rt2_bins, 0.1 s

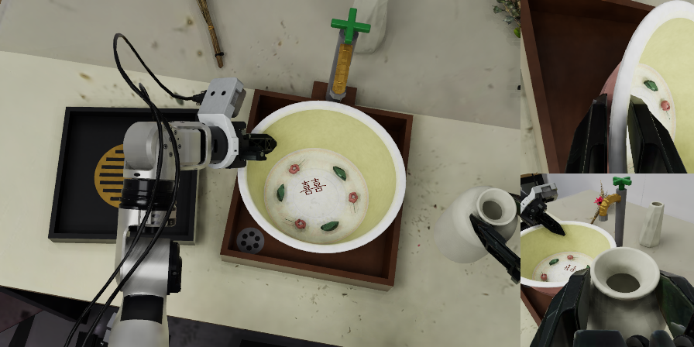R 321 -210 237, 68 69 -27, 71 -70 -2, 45. L 409 71 110, 42 -60 -68, -14 -79 60, 12. Camera 65 19 941, 34 6 -94, 18 -98 0

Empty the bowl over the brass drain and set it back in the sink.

0 128 128 128 128 128 128 204 122 137 134 128 124 121 255
